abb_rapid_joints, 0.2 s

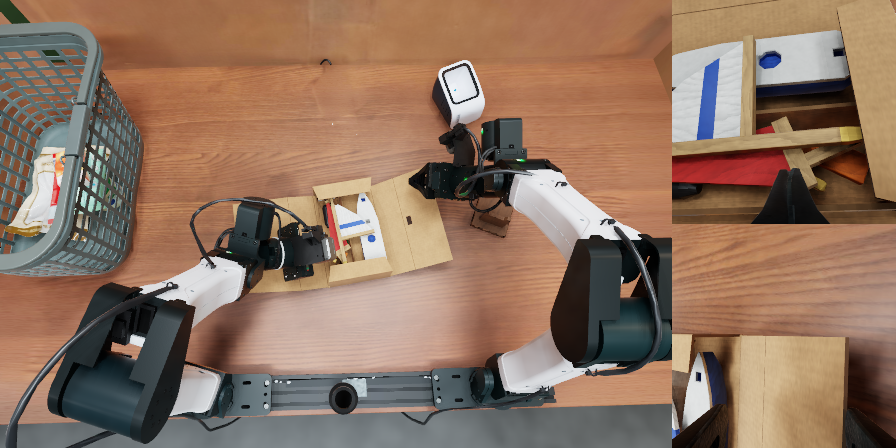R joints -1 103 62 -28 -33 4, 391 -159 75, 34 55 -76, 15 -83 -53, 54. L joints -16 94 30 9 43 53, 260 43 46, 20 -79 -58, -98 -15 -14, 0. Camera 60 30 793, 33 -1 -95, -3 -100 0
T_ROB_R: MoveAbsJ [-1.0,103.4,62.3,-27.7,-33.3,3.5], vmax, fine, tool0;
T_ROB_R: g_MoveTo 53.9;
T_ROB_L: MoveAbsJ [-16.2,93.6,29.9,9.0,42.8,53.5], vmax, fine, tool0;
T_ROB_L: g_MoveTo 0.0;

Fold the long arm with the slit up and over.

T_ROB_R: MoveAbsJ [2.6,100.7,62.6,-31.1,-31.6,7.1], vmax, fine, tool0;
T_ROB_R: g_MoveTo 54.7;
T_ROB_L: MoveAbsJ [-16.2,94.1,29.4,8.4,40.9,53.6], vmax, fine, tool0;
